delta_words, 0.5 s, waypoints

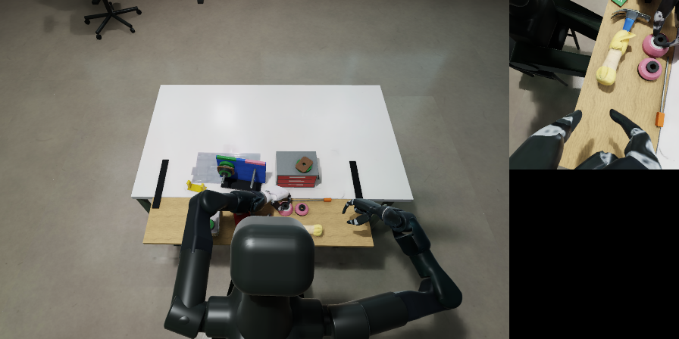R 339 1082 461, -48 86 -15, -25 3 97, 33, tips 8 90 174, 9 142 189, -5 90 119, -23 94 124, -42 95 121. L 122 1221 576, 27 94 -21, 66 -2 75, 29, tips -14 110 164, -14 163 173, 1 110 113, 22 112 112, 38 116 113. Camera 1257, -1 85 53, 100 1 0

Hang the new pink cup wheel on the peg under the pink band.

R right 0 tipaway 0 open 5t500501500i500498500l500500500 L left 2 up 18 tipaway 0 close 29l500500500
